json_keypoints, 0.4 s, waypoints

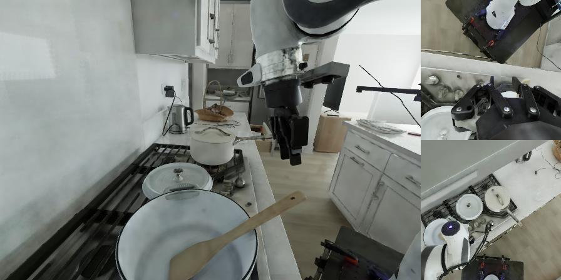R 315 189 252, -30 -1 -95, -68 71 20, 44. Camera 196 586 426, 63 -69 -35, -73 -68 3
{"arm": {"points": [350.6, 190.4, 366.6, 336.6, 166.0, 245.6, 293.1, 211.5, 258.5]}}

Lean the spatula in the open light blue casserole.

{"done": true}
